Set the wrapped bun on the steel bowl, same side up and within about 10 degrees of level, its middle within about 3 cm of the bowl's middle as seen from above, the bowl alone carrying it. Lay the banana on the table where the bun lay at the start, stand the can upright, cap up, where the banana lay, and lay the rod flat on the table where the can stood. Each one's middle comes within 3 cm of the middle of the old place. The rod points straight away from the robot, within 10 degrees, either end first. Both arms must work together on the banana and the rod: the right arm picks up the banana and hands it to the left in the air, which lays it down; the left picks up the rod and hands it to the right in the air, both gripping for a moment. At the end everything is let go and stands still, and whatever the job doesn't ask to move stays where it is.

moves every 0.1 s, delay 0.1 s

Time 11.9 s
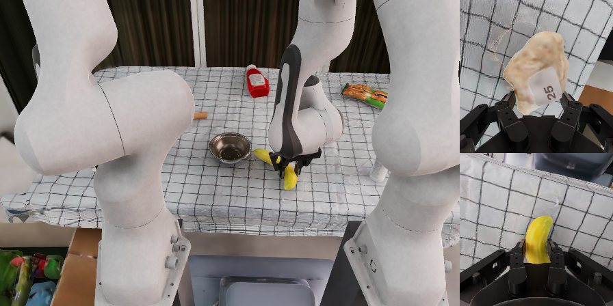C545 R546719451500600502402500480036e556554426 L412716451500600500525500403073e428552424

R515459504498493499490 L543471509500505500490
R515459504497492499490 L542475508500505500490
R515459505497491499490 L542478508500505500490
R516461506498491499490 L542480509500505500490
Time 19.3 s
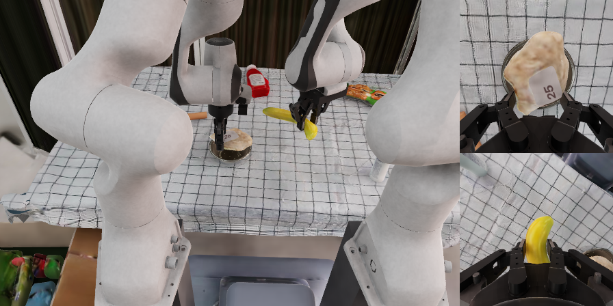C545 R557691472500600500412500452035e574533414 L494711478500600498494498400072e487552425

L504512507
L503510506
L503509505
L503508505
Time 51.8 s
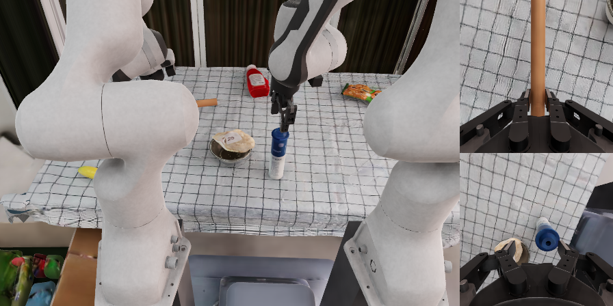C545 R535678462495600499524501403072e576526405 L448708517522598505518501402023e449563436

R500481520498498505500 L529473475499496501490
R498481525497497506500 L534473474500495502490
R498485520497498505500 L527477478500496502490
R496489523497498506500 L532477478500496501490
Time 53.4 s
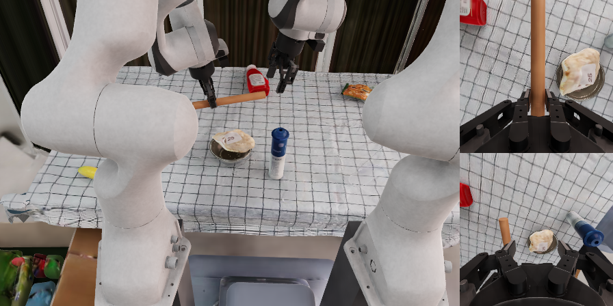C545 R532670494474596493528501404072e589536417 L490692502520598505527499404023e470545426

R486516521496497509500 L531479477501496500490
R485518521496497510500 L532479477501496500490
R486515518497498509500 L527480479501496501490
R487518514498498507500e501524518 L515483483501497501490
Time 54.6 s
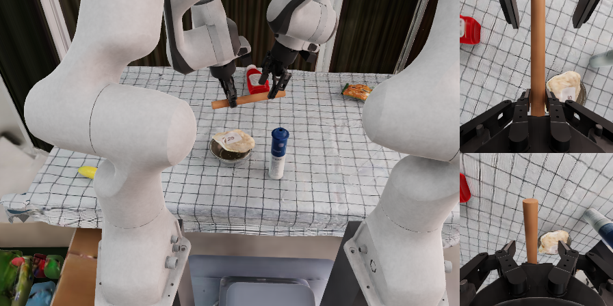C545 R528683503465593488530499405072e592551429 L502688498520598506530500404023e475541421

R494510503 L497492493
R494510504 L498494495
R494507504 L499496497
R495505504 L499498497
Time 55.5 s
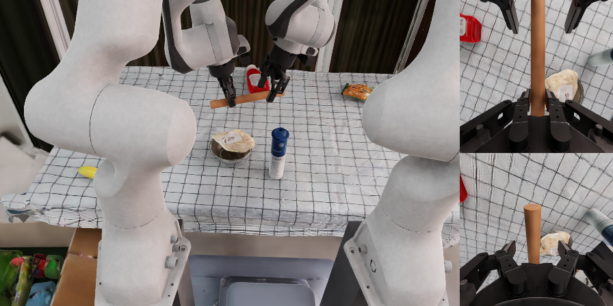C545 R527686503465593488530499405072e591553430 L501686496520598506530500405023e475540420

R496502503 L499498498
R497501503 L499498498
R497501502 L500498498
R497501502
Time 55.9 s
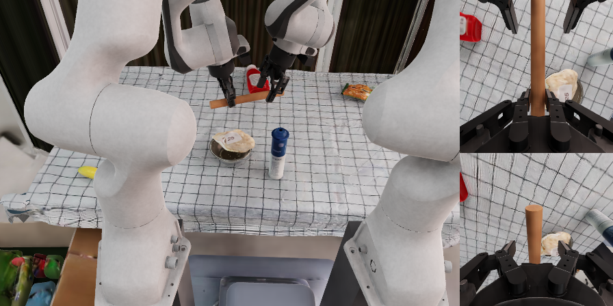C545 R527686503465593488531499405072e591553430 L501686496520598506531500405023e475539420

R497501502
R497501502
R497501502
R497501502
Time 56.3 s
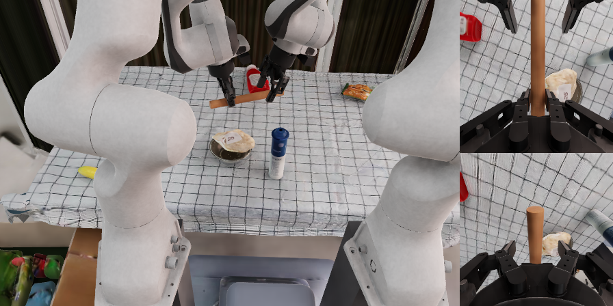C545 R527686503465593488531499405072e591553430 L501685495520598507531500405023e475539419

R498501502
hold
hold
hold
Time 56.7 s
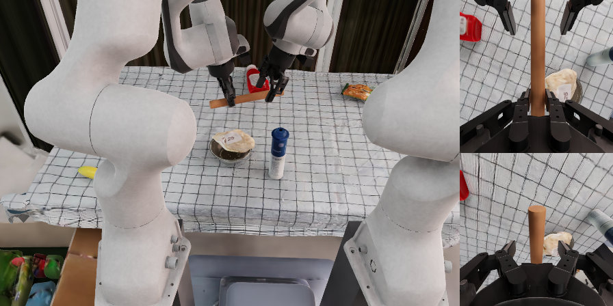C545 R526686503464593488531500405072e590554431 L501685495520598507531500405023e475539419

hold
R500499500500500500460
R500499500500500500460
R500499500500500500460
R500500499500500500460
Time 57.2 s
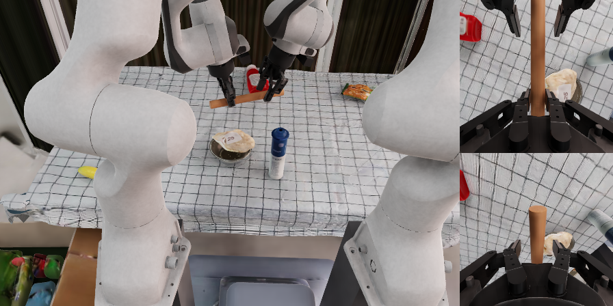C545 R526686504464593488531500405047e590554431 L501685495520598507531500405023e475539419

R500500499500500500461
R500500499500500500472
R500500499500500500477
R499500499500500500477
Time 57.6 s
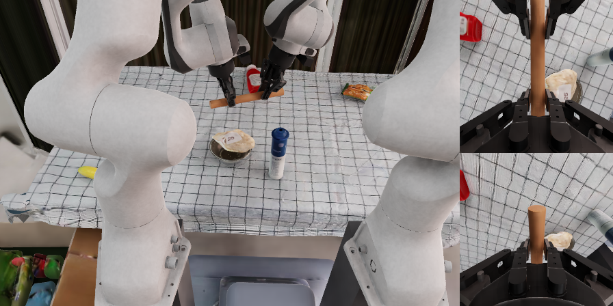C545 R526686504464593488531500405023e590554431 L501685496520598507531500405023e475539419

R499500499500500500477
R499500499
R500500499
R500500499
R499500499
R499500499
R500500499
R500500499
R500500499
R500500499 L500501500500500500537
R499500499 L500501500500500500537
R499500499 L500501500500500500537
R500499499 L500501501500500500528
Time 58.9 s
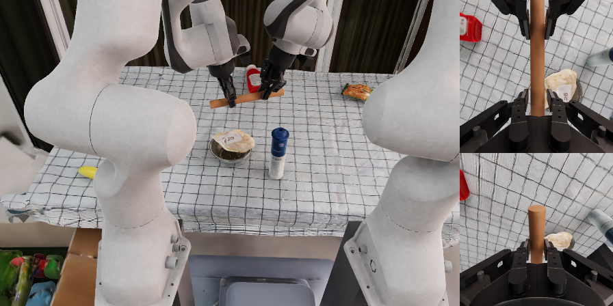C545 R526686504464593488531500405023e590554431 L501685495520598507531500405038e475539419

L498501501500500500517
L498501501500500500505
L498501501
L498501501
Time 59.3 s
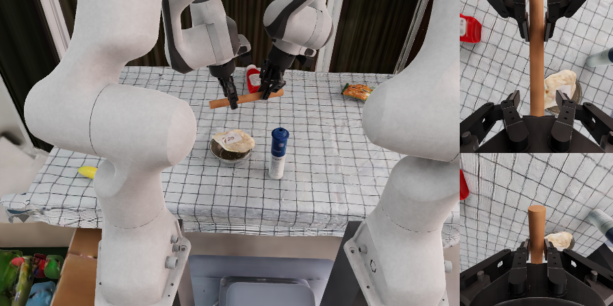C545 R526686503464593488531500405023e590554431 L502685495520598507531500405060e475539419

L498501501
L498501501
L498501501
L498501501
L498501501
L494491500
L491481499
R502490499500498500490 L482468497499500501500
R504482499500496500490 L473457493499500502500
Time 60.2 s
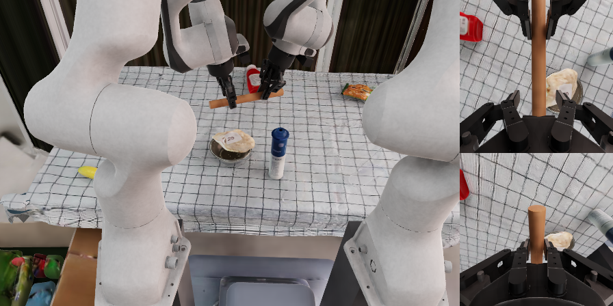C545 R526686504464593488531500405023e590553430 L500684497519598507531501405060e474537418

R513472494500492500490 L467455488498500503500
R522463488499489499490 L465457484497499504500
R529459483498487499490 L468463482497499503500
R538465477498486499490 L471470482497499503500
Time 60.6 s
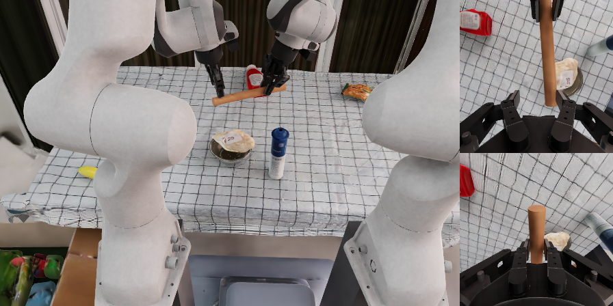C545 R529681504464592487538502407023e592551429 L491675497516598507530502405060e471532413

R543472473499486498490 L472475483497499503500
R546479470499486498490 L472478483497499503500
R535486473498489498490 L479482485497498502500
R535490472498488498490 L478482486498498502500
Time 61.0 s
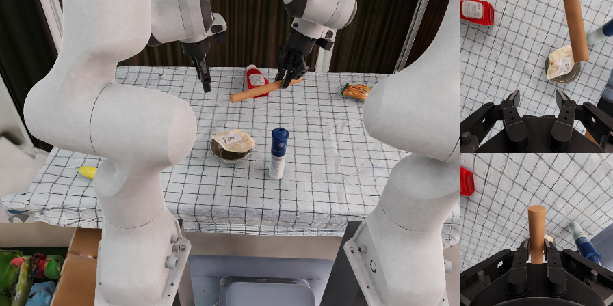C545 R542673499466592483550502413023e598544423 L480669495513599505529501404060e468528408

R537492472498487498490 L476482486498498502500
R542493471499486498490 L472481485497498503500
R536493475499488497490 L477483486497498502500
R539493475499488497490 L477482486497498502500
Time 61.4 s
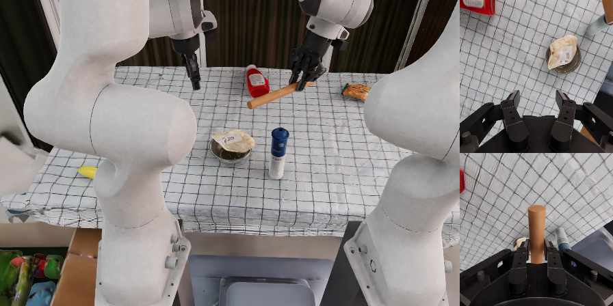C545 R551673495467592479558502419023e601541420 L473666493510599505530502404060e467526406

R541493474499487496490 L476482486498499502500
R545494472499485496490 L472482486498499502500
R538494475499487496490 L478484486
R539494475499487496490 L487487488
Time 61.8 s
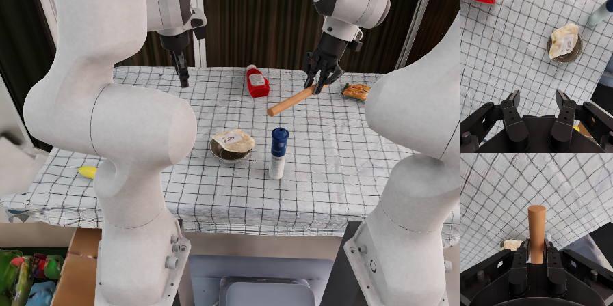C545 R562673490469592476566503425023e605539416 L465664492506600504530502405060e465524404

R541494474499486496490 L496489489
R545494472499485496490 L501491490
R538494476499488496490 L502492490
R540494475499488496490 L502492490
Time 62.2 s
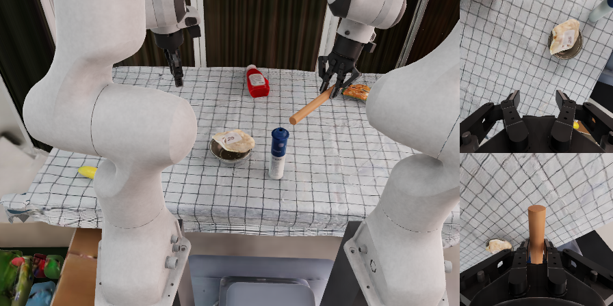C545 R573673485472592473575503433023e608537413 L463663492506600504531502405060e464524403

R542494474499487496490 L502492491
R547495472499485496490 L502492491
R540495475499487496490e498487486 L502492491
R542498475499487496490e498489488 L502492491
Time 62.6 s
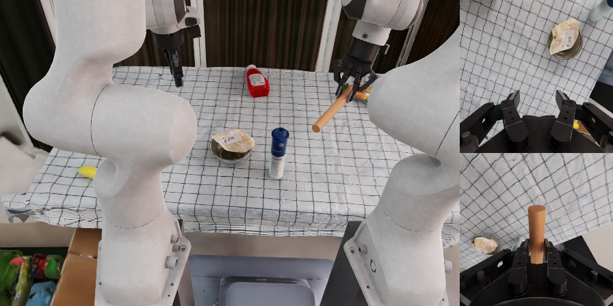C545 R585673480475592471582504443023e611535410 L463663492506600504531502405060e464523402

R543501475499486495490 L502492491
R546503473498485495490 L502492492
R538502476498488495490 L501493494
R537509477498488496490 L501496497
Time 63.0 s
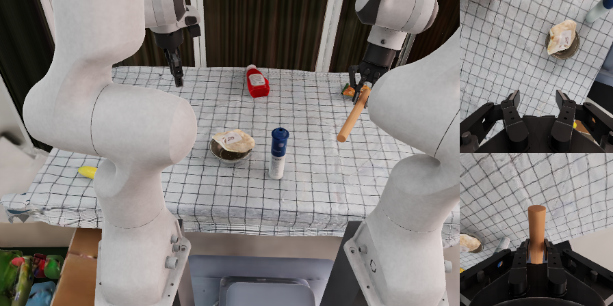C545 R595674475478593469587504452023e612534408 L463661490507600503531500405060e463523401

R536516477498486496490
R538523477498485496490
R529521482499488497490 L501503501
R523530488499488498490 L500503502
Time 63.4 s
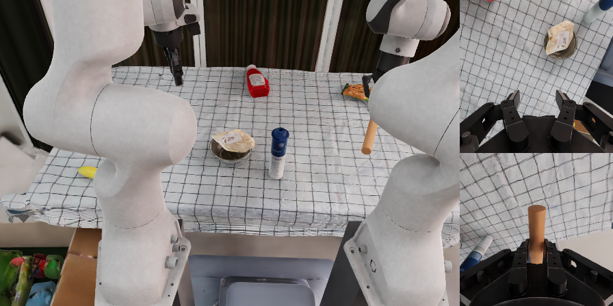C545 R605678470484593466593502462023e614535407 L463660489507600503531500405060e463522399

R519539491500487498490 L500503502
R518548493500486499490 L500503502
R513542495499489499490 L500503502
R509545498499488499490 L500503502
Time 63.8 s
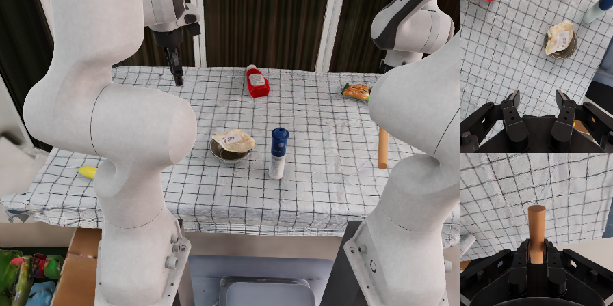C545 R611688465489593464597502474023e618540410 L463660489507600502530500405060e463522399

R508547502499487498490 L500503502
R507551505500485498490 L499503502
R506543506500488498490 L499503502
R505544506500489498490 L499503502
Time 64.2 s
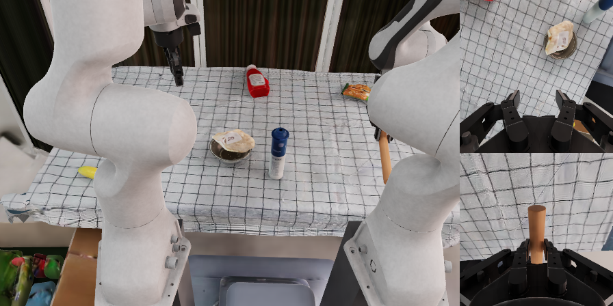C545 R612699464492593463599502484023e620546415 L463660489507600502530500405060e463522399

R506542506500490498490 L500503502
R506541506500490498490 L500503502
R506536506500491498490 L500503502
R505532506499494498490 L500503502
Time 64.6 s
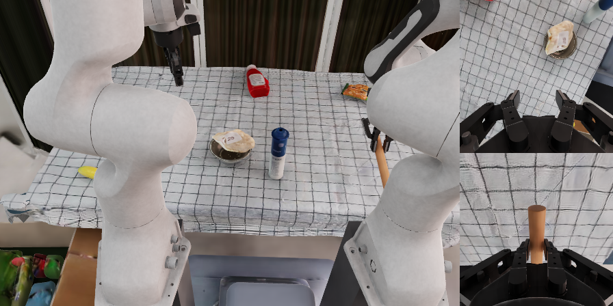C545 R612709464495593463600502492023e622554420 L463660489507600502530500405060e463522399

R506527506500496498490 L500503502
R506523507500496497490 L500503502
R507521506500497497490 L500502502
R506517505500497497490 L500502503
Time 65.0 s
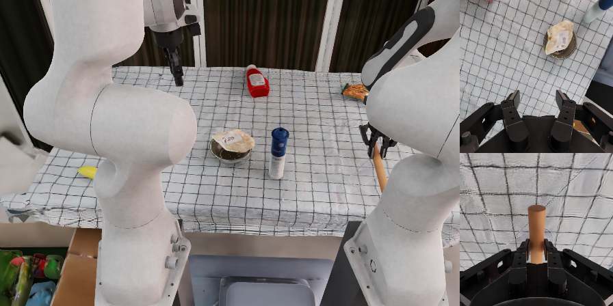C545 R612716464495593462600503494023e622560423 L463660489507600502530500405060e463522400

R505516505500497497490 L500501503
R505516505500497497490 L500500504
R505517505500497497490 L500500504
R505517504500498497490 L500500504
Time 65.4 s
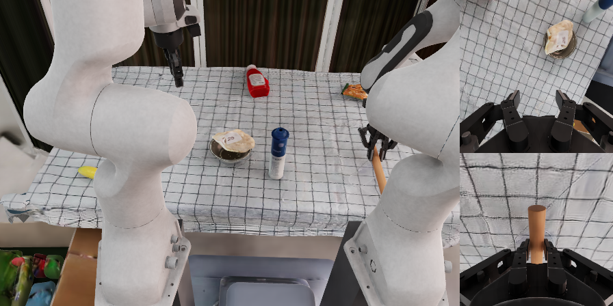C545 R612718465496592462600502494023e622562424 L463661488507600502530500405060e463522400

R505515504500498497490 L500500504
R506512504500498497490 L500500504
R506510504501498497490 L500500504
R506508504501498497490 L500500504
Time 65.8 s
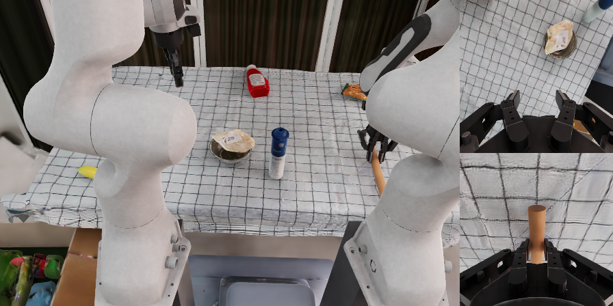C545 R612720465495592462600503494023e622563425 L463661489507600502530500405060e463522400

R505507504500498497490 L500500503
R505507503500498497490 L500500502
R505507503500498497490
R505507503500498497490
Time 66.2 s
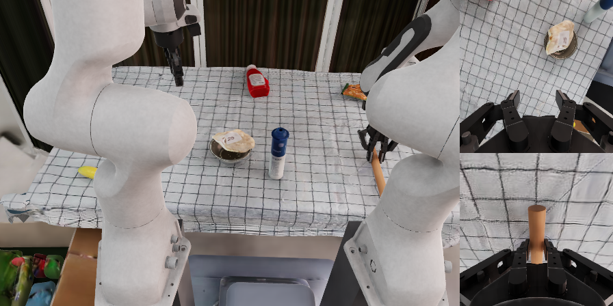C545 R613720465495593463600503494023e622563425 L463661489507600502530500405060e463522400

R505507503500498497490
R505507503500498497490
R504507503
R502506502
R500504501
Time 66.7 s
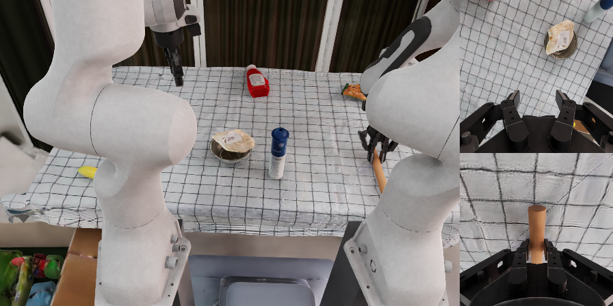C545 R614722466498593463600501496023e622564425 L463661489507600502530500405060e463522400

hold
hold
hold
hold
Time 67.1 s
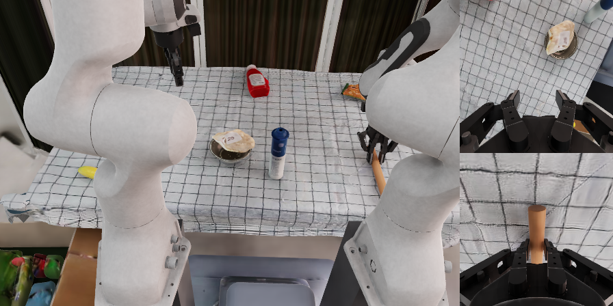C545 R613722466498593463600501496023e622565426 L463661489507600502531500405060e463522400

hold
hold
R501499500500500500532
R501499499500500500532
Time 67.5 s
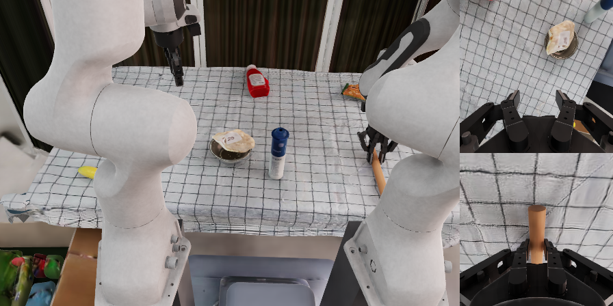C545 R614722466498593463600500496023e622565426 L463661489507600502531500405060e463522400

R501499499500500500532
R501499499499500500522
R500499499500500500510
hold
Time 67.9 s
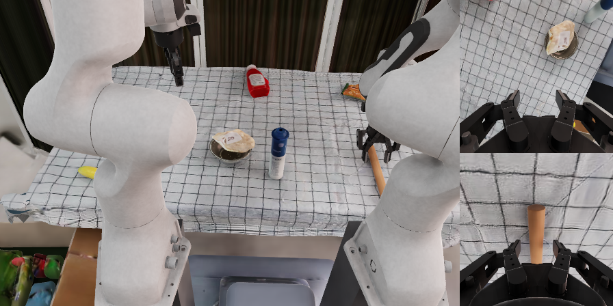C545 R614722466498593463600500496055e622565426 L463661489507600502531500405060e463522400

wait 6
R500491501
R500484502
R500465506
R500446509
R500427511
R499415509
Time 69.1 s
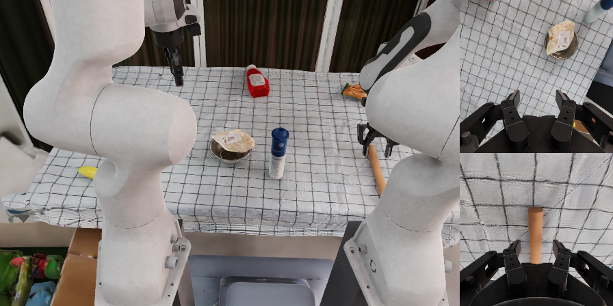C545 R614716469500593463600499497055e621561424 L463661489507600502531500405060e463522400

R498433501
R497456493499499503500
R496478488498499504500
R494493486498500505500
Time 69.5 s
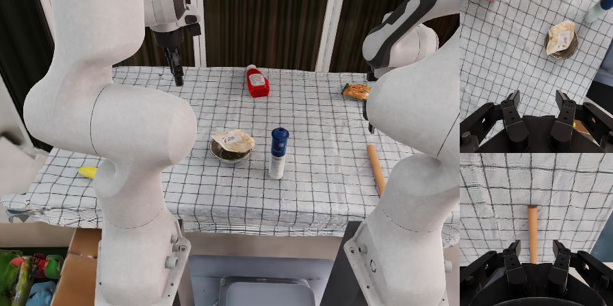C545 R616699474502593464600496496055e619550419 L463661489507600502531500405060e463522400

R493497488498500505500
R494496490498500505500
R494496493499500505500
R494495494499500505500
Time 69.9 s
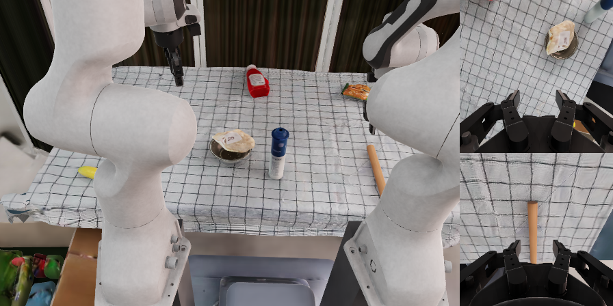C545 R615699472502593463600496497055e619550418 L463661489507600502531500405060e463522400

R494495494499500505500
R494495494499500505500
R494495494499500505500
R494495494499500505500
R496495494499500504500
R498495496
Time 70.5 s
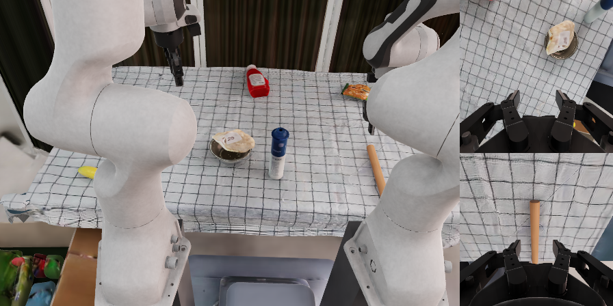C545 R614699471499593463600500497055e619549418 L463661489507600502531500405060e463522400

R499496497
R499496498
R499496498
R499496499
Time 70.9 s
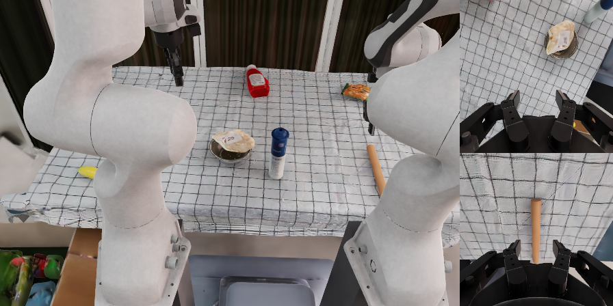C545 R614698471498593462600501496055e620549418 L463661489507600502531500405060e463522400

R499496499
R500496499
R500496499
R500496499
R500496499
R500497499
R500498499
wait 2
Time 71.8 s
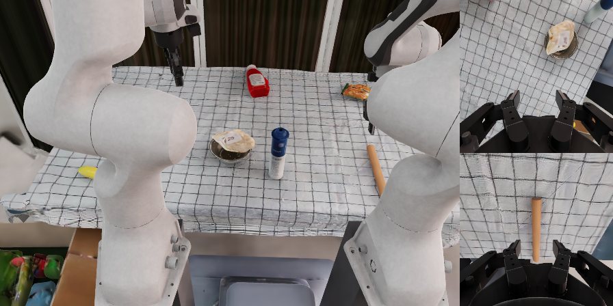C545 R614697471498593462600501497055e620549417 L463661489507600502531500405060e463522400

hold
hold
hold
hold
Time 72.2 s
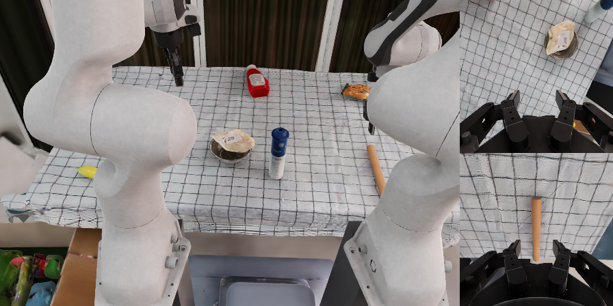C545 R614697470498593462600501497055e619548417 L463661489507600502531500405060e463522400

hold
hold
hold
hold
